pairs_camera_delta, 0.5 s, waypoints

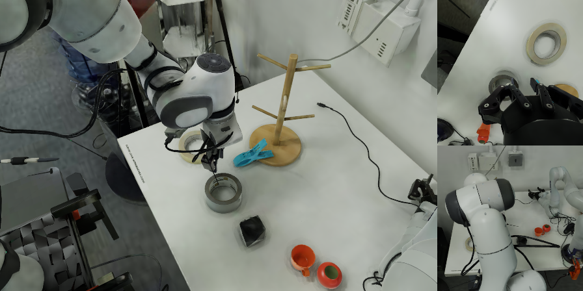R -7 45 962, 1 62 79, 36 -74 57, 47. Camera 865, 0 -62 -78

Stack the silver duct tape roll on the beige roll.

position x=+21 y=+18 z=-7 rotation rx=-0.6 ry=-5.0 rz=-5.2 grip=-1
